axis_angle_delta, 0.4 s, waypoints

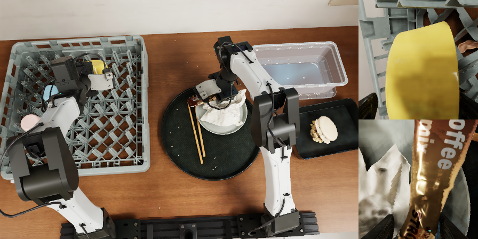R 439 -127 31, -8 16 -98, 92 39 -1, 41. L 516 317 110, 77 1 -63, -63 -1 -77, 68. Camera 24 18 881, 37 0 -93, -5 -100 -1

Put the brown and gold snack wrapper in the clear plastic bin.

right position: 0.0 0.0 -0.2; rotation: -0.78 0.56 0.28 0.9; gripper: 2.6
left position: -6.6 -1.7 5.5; rotation: 0.62 -0.76 0.20 0.6
